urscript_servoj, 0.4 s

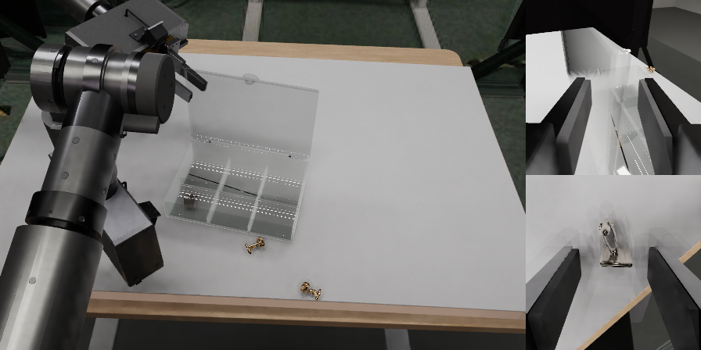R joints 152 -109 -140 -54 38 107 44, 394 32 22, 0 1 -100, 18 -98 -1, 32. L joints -112 -53 139 -101 -96 23 55, 558 177 143, 41 -88 -25, -89 -44 8, 23. Camera 380 -334 585, 32 56 -76, 88 -48 2
servoj([2.6573, -1.8948, -2.4466, -0.9398, 0.6577, 1.8606, 0.7686]) # right
rq_move(154) # right
servoj([-1.9464, -0.9244, 2.4307, -1.7637, -1.6827, 0.4001, 0.9520]) # left
rq_move(181) # left

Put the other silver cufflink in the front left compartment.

servoj([2.6507, -1.8952, -2.4528, -0.9260, 0.6542, 1.8465, 0.7689]) # right
servoj([-1.9455, -0.9234, 2.4333, -1.7692, -1.6811, 0.3966, 0.9493]) # left
rq_move(184) # left
